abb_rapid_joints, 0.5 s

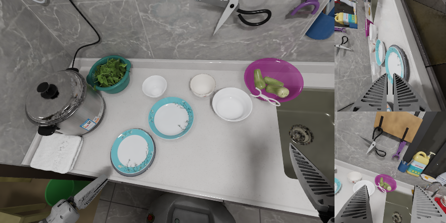R joints -70 13 -26 -168 -103 -61 69, 455 -242 369, 92 -8 -37, 6 -93 35, 118. L joints 125 46 -28 -116 55 -19 15, 325 324 97, 82 -39 -43, -38 19 -90, 14. Camera 357 1 694, 39 20 -90, 16 -98 -15
T_ROB_R: MoveAbsJ [-69.9,12.6,-25.7,-167.5,-102.9,-61.4,69.5], vmax, fine, tool0;
T_ROB_R: g_MoveTo 118.3;
T_ROB_L: MoveAbsJ [124.9,45.8,-28.3,-115.8,54.5,-19.0,14.9], vmax, fine, tool0;
T_ROB_L: g_MoveTo 14.2;

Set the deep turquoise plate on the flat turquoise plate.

T_ROB_L: MoveAbsJ [124.9,45.8,-28.3,-115.7,53.8,-19.0,14.9], vmax, fine, tool0;
T_ROB_L: g_MoveTo 15.0;
